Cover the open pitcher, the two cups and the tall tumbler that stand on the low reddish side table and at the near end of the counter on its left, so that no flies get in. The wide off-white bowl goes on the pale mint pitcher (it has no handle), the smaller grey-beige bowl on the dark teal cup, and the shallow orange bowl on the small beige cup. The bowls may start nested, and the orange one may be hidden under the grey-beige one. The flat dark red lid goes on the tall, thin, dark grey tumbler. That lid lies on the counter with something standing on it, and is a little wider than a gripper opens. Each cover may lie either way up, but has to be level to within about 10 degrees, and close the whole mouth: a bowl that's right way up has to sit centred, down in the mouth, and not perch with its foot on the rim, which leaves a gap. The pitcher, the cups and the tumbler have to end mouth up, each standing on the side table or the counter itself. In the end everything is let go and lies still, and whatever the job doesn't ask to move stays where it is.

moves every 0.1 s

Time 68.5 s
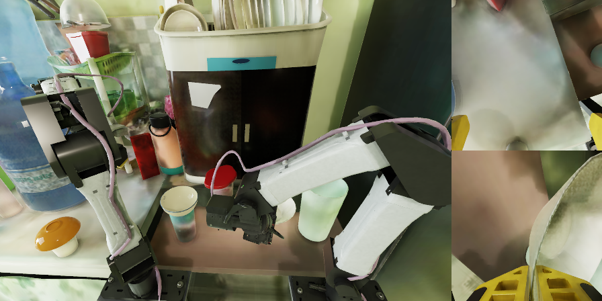C531 R525620349525576560529435570005 L407588382510597523591501459094

R526429491500508495495
R528440493499507496495
R530456495499504496495
R529465497498502496495
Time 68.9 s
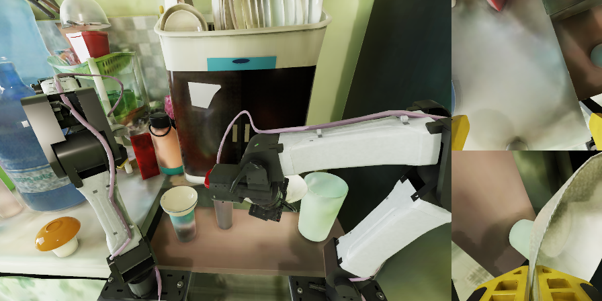C531 R529597347526575560535435567005 L407588382510597523591501459094

R541468503498500494495
R552467507497499493495
R554472513498498493495
R548478516498496493495
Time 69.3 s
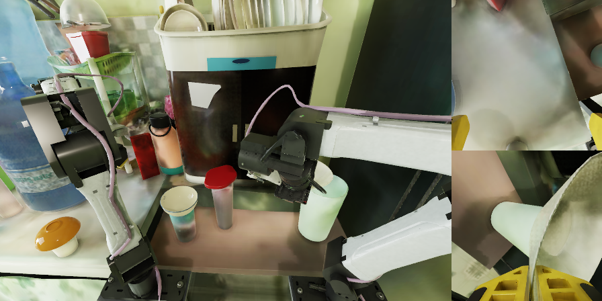C531 R546587350530576558539435565005 L407588382510597523591501459094

R539487520499494494495
R533493525500494496495
R531501525501497500495
R529509524501499501496
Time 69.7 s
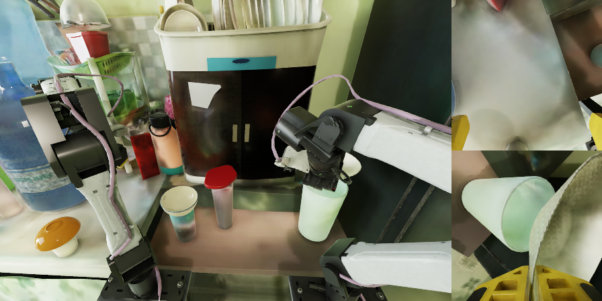C531 R563584354537575555541433562005 L407588382510597523591501459094

R514519518501499503495
R499525513502497504495
R488518512503495505495
R487509513503496505496
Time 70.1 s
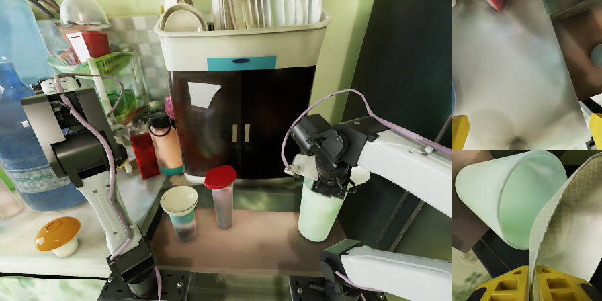C531 R568591354539576553542435563005 L407588382510597523591501459094

R488501514505497505495
R489500513505498505495
R489500512504498505496
R490501511504498504495
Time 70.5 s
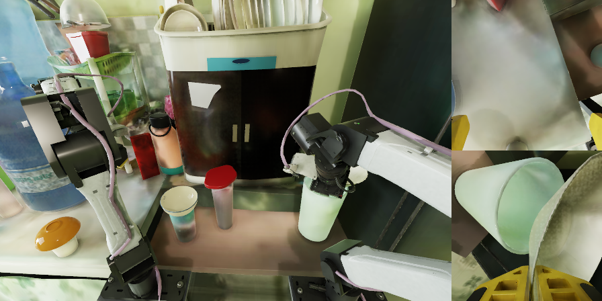C531 R567590356538575554543434562005 L407588382510597523591501459094

R491501509503498504495
R493501507502498503495
R496500504
R498500502
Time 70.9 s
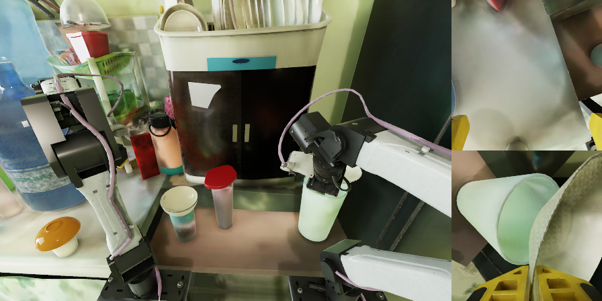C531 R565590358534575557543434561005 L407588382510597523591501459094

hold
hold
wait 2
R499510498
R497520497
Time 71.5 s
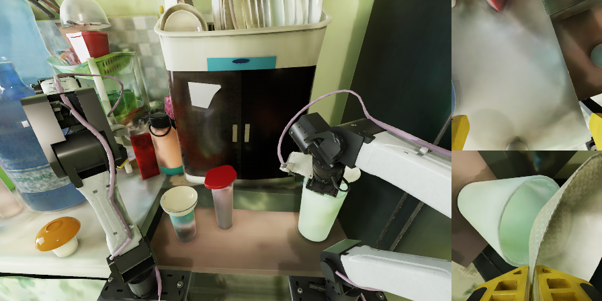C531 R565593357534575556542434562005 L407588382510597523591501459094

R497527497
R499526499
R501517503504503501495
R501511505505503501495
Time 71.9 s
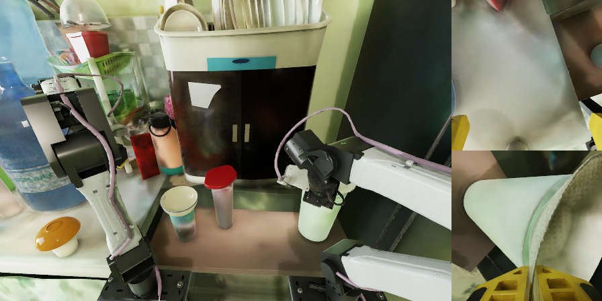C531 R564600357535575557541434563005 L407588382510597523591501459094

R500509501502502501496
R500507499
R500506497
R500506496498501502496
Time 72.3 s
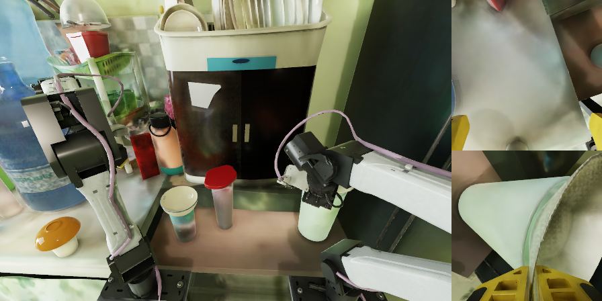C531 R565601358535573559542432560005 L407588382510597523591501459094

R499506496497501502495
R499506496497501502496
R499506496497501502495
R499505496497501501495
R499505496497501501495
R500505496
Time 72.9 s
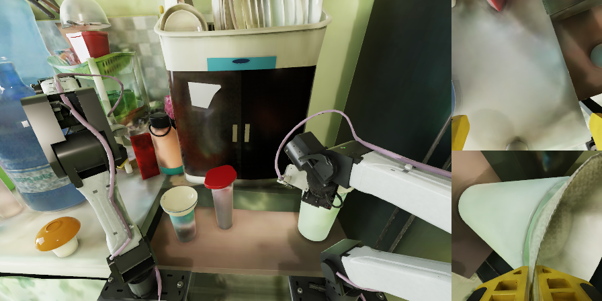C531 R565601358536573559543432559005 L407588382510597523591501459094

R500505496
R500504496497499500496
R500504496497499500495
R500504497497499500495
R500504497
R500504497
R499504497
R499504498
R499503498
R499503498
R499503498
R499503498
R499503498
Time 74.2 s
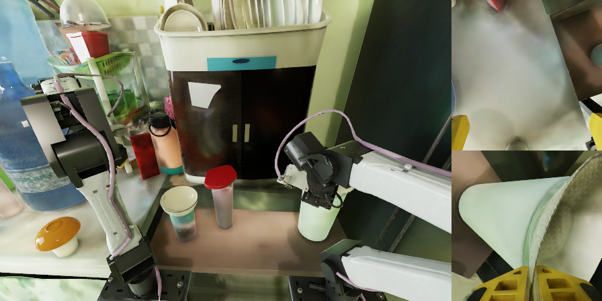C531 R565601358535573558543432559005 L407588382510597523591501459094

R499503498
R499503498
R499503498498500500540
R499503498498500500540
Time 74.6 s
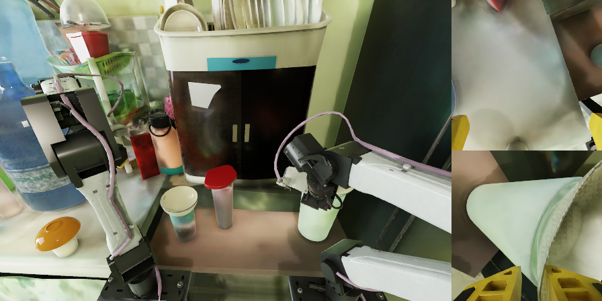C531 R564604356533577554543436564030 L407588382510597523591501459094

R502498501501501499530
R503486508508502499500
R504485509509502499500
R503486509508502499500
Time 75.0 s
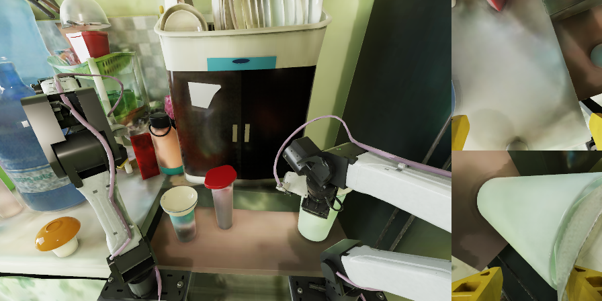C531 R564606355533579552543439566046 L407588382510597523591501459094

R503487509507502498500
R502489508507502498500
R501490508506501499500
R501493506504501500500
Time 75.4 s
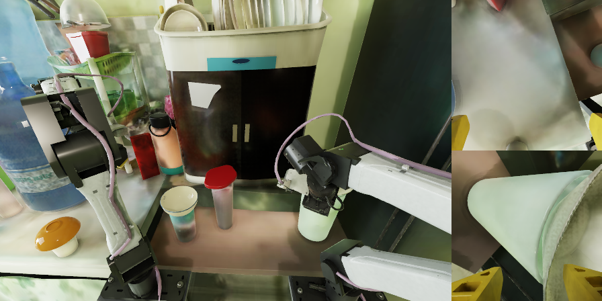C531 R564604356535576555543435563046 L407588382510597523591501459094

R499495504
R499497502
hold
hold
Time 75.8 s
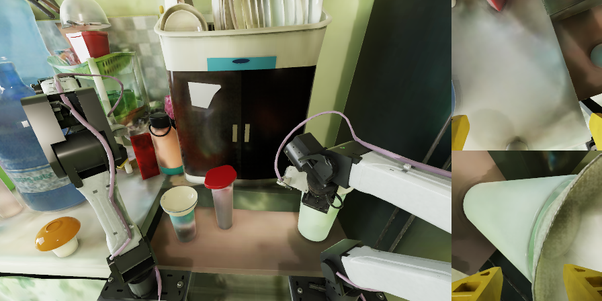C531 R564602358535575557543434561046 L407588382510597523591501459094

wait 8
R499496490498501500500
R498491482497503500500
R498477476497502499500
R500466472497501497500
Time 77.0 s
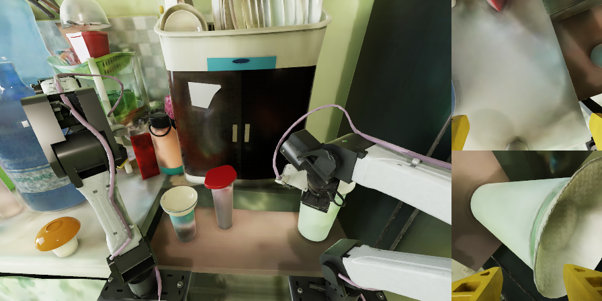C531 R561597354532576557543435563046 L407588382510597523591501459094

R508465479498500496500
R515469486498499495500
R524477490497500495500
R525478491497498495500
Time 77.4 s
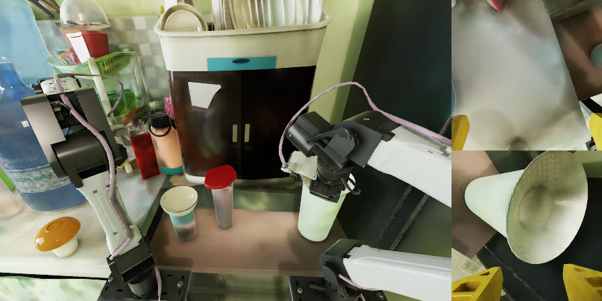C531 R565585351534574558543433561046 L407588382510597523591501459094

R521481493497497497500
R515483494497496498500
R511487496498497500500
R509489497499498501500
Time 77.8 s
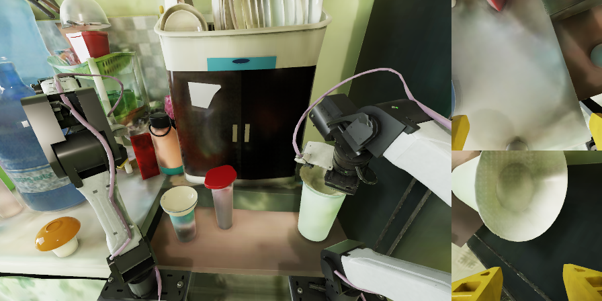C531 R571579350536574557543433560046 L407588382510597523591501459094

R505495497
R499498499499497501500
R496500500500496501500
R496500501500497501500
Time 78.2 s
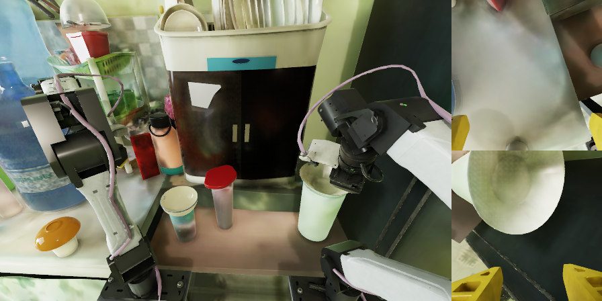C531 R573578349537574556544433560046 L407588382510597523591501459094

R496501501
R496501501
R497501500
R498500500
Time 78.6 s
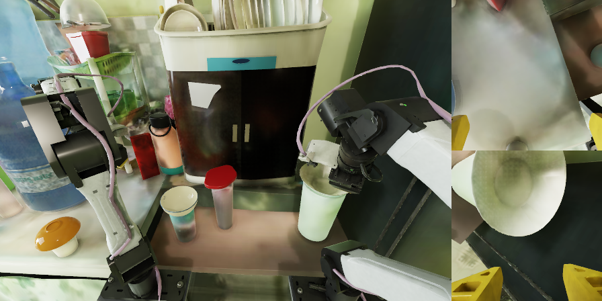C531 R573578349536575556543434561046 L407588382510597523591501459094

hold
hold
hold
hold
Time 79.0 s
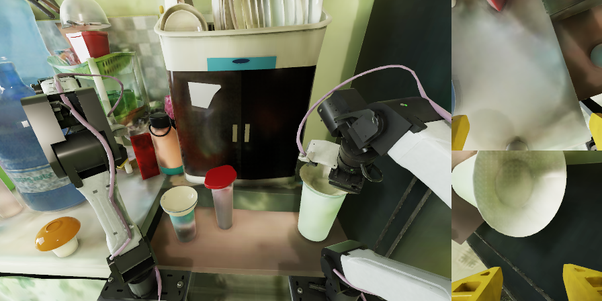C531 R572578349535575556543434561046 L407588382510597523591501459094

hold
hold
hold
hold
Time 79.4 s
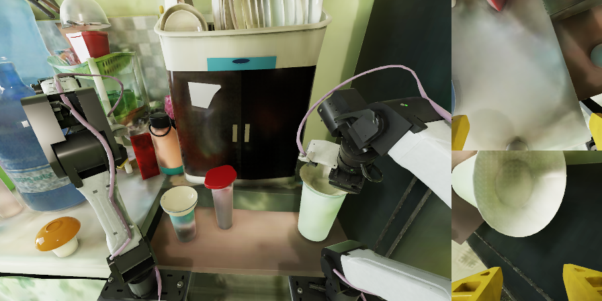C531 R572578349535575556543434561046 L407588382510597523591501459094

hold
hold
hold
hold
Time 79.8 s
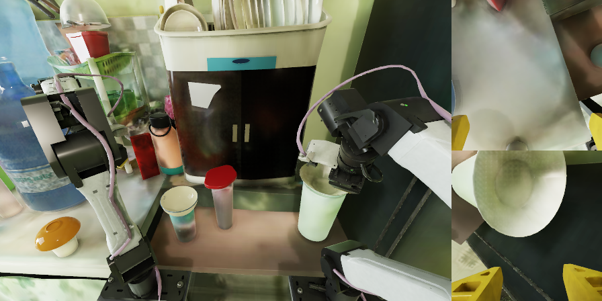C531 R572578349535575556543434561046 L407588382510597523591501459094

done
